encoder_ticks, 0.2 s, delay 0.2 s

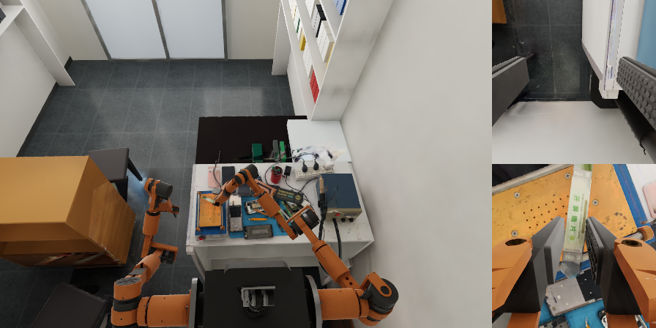R joints 164 -113 -121 -37 37 89 -29, 526 154 168, 13 38 -92, 94 -34 0, 19. L joints -119 -88 105 -111 -13 138 -22, 456 392 161, 1 0 -100, -1 -100 0, 72. Camera -88 42 1437, 55 -3 -83, -4 -100 2
3915,759,673,1628,2471,3055,1722,19,691,1049,3238,785,1895,3620,1803,72

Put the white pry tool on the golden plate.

3910,760,668,1655,2485,3035,1675,15,691,1049,3238,785,1895,3620,1803,72
